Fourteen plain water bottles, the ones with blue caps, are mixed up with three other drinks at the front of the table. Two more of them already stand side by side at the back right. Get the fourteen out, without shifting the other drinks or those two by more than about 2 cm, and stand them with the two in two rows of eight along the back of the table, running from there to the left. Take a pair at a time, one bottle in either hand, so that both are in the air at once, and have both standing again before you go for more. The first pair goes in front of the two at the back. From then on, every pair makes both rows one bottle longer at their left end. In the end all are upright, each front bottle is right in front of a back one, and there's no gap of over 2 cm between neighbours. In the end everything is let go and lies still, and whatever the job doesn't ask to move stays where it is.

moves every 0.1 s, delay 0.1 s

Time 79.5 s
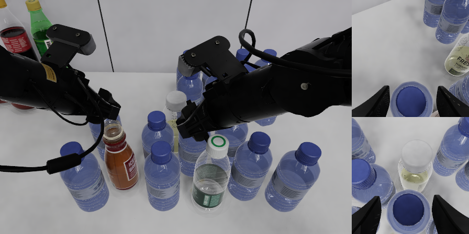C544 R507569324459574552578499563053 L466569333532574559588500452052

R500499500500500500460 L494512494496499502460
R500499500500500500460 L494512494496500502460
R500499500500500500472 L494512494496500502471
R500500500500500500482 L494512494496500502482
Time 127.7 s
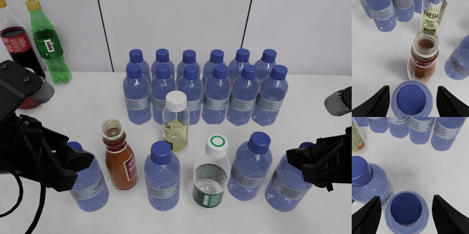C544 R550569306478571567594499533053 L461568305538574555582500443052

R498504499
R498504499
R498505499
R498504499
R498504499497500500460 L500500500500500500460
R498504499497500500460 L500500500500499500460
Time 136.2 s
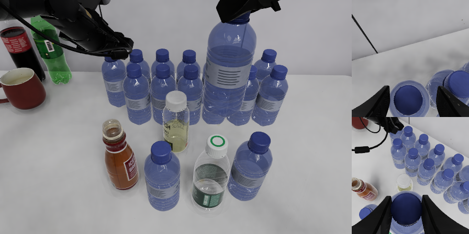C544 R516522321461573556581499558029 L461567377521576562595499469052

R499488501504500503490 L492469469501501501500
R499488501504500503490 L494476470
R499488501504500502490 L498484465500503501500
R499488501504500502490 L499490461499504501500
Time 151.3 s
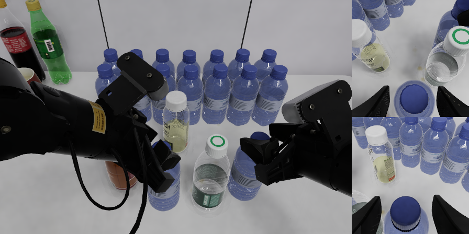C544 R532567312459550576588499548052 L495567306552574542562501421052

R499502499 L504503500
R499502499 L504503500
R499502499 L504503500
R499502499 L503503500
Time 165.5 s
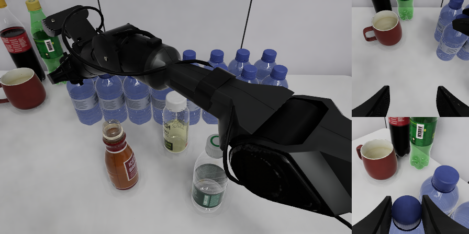C544 R443567361437551559568499573029 L418554321500572569600499501052

R500488503502500503490 L497500495
R500491502502500502490 L497500495
R500494503 L497500495
R501497502501501501490 L497500495
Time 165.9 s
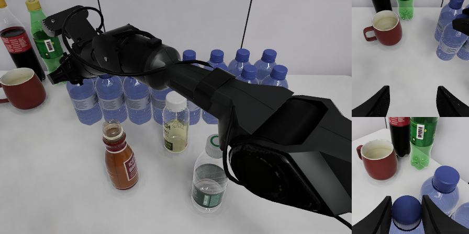C544 R443567361437550559568499574029 L418554321500572569600500501052

R501499502 L497500495
R501500502500501500490 L497500495
L497501495
R501499501 L497500495
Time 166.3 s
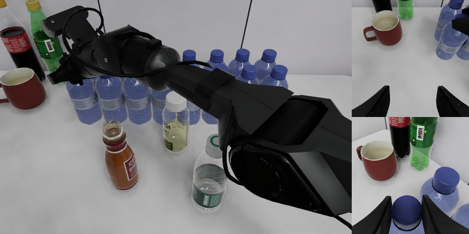C544 R443567361437550559568499574029 L418554320500572569600500501052

L498500496
L498500497
L498500498
L498500498
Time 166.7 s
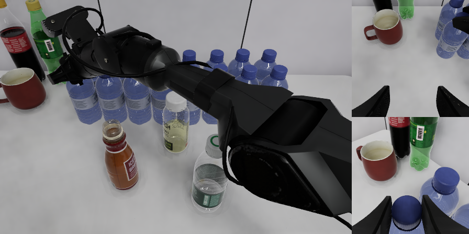C544 R443567361437550559568498574029 L418554320499573569600500501052

L498500498
L498500498
L499500498
L499500498
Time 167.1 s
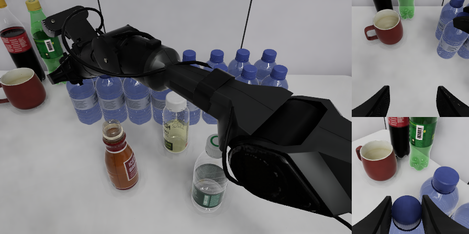C544 R443567361437550559568499573029 L417554320499573569600500501052

L499500498
L499500498
L499500498
L499500498
L499500498
R500496500500500500518 L499500498
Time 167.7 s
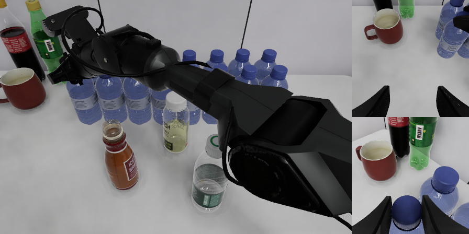C544 R443567361437550559568499573029 L417554320499573568600500501052

R500494500500500500518 L499500498
R504488496500500500513 L499500498
R508485492 L499500498
R513475486
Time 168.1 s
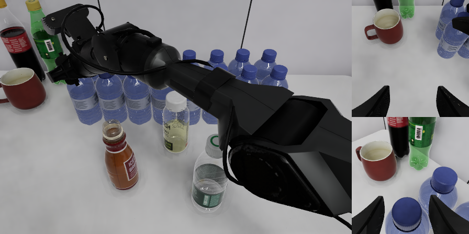C544 R444567361438551559569500573046 L417554320499573568600500501052

R516465483
R520463480
R520466479
R518473481502499501500
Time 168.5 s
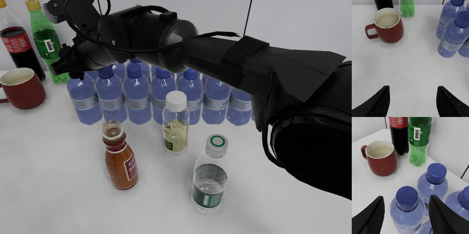C544 R450559355438552559569500573046 L417554319499573568600500501052

R515480483
R513485485
R511487487
R509488490
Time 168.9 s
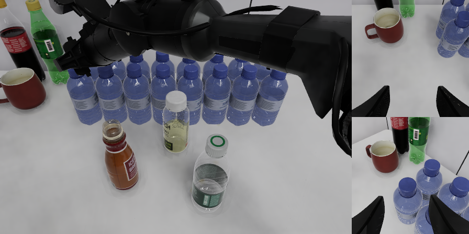C544 R456554350438553559569500573046 L417554319499573568600500501052

R506489492
R505489493
R505490493
R506489492
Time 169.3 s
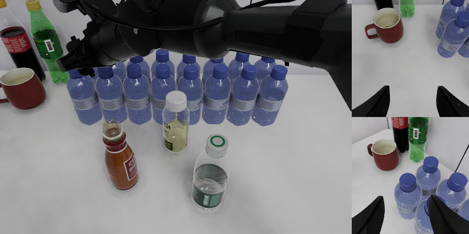C544 R458553348438553559569500573046 L417554319499573568600500501052

R506489492
R504490494
R502491496
R501492497
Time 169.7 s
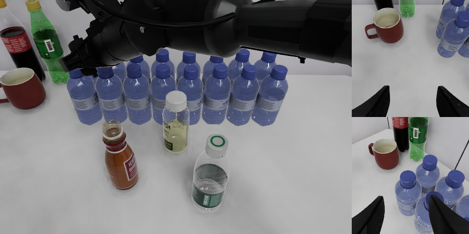C544 R459552346438552559569500573046 L417554319499573568600500501052

R500493497
R500493498
R500493498
R500493498
R500493498
R500493498
R500493498
R500493498
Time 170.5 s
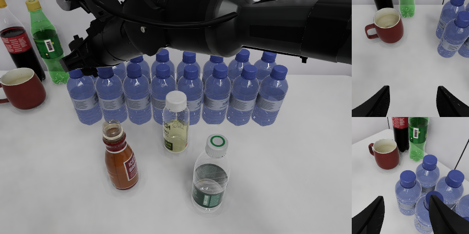C544 R459552346438552559569500573046 L417554319499573568600500501052

R499494498
R499496499
R499499499
hold
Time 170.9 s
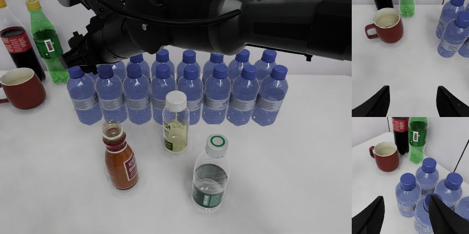C544 R459550346438551559569500573046 L417554319499573568600500501052

hold
hold
hold
hold
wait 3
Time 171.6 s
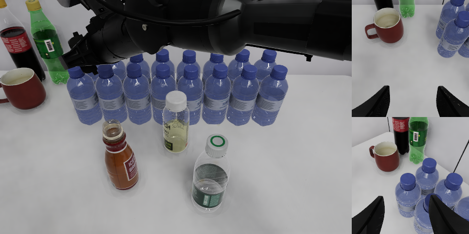C544 R459550346438551559569499573046 L417554319499573568600500501052

hold
hold
hold
hold
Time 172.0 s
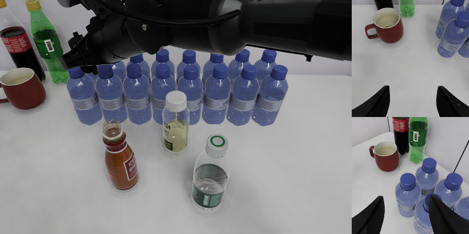C544 R459550346438551559569499573046 L417554319499573568600500501052

hold
hold
hold
hold
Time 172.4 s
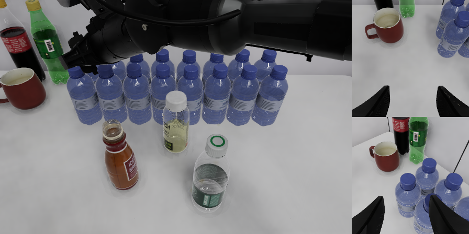C544 R460550346438551559569499573046 L417554319499573568600500501052

done
